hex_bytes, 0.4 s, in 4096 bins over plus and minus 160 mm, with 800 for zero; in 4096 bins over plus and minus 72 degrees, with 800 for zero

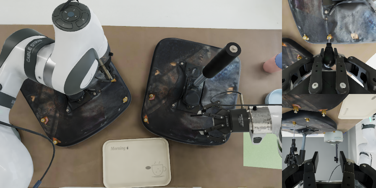R 196 636 -3, -91 42 -6, 6 -1 -100, 45. L -120 648 190, 1 100 -1, -52 1 85, 26. Camera 874, 1 99 15, 100 -1 0

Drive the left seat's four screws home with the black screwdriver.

8008008008008008007BE7F47FC7FF800800800FFF
